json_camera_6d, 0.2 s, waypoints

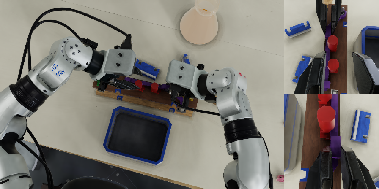R 64 -17 858, -68 3 73, 23 -94 25, 9. L -13 -32 799, 75 33 58, -21 94 -26, 28. Camera 918, 0 -25 -97
{"right": {"position": [0.064, -0.017, 0.858], "rotation": [-0.694, -0.340, -0.635, 0.229, -0.940, 0.252], "gripper": 0.009}, "left": {"position": [-0.013, -0.032, 0.799], "rotation": [0.631, -0.074, -0.772, -0.209, 0.942, -0.261], "gripper": 0.028}}

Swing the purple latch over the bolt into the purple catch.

{"right": {"position": [0.063, -0.017, 0.857], "rotation": [-0.695, -0.338, -0.635, 0.227, -0.941, 0.252], "gripper": 0.024}, "left": {"position": [-0.013, -0.032, 0.800], "rotation": [0.631, -0.073, -0.772, -0.211, 0.942, -0.261], "gripper": 0.028}}
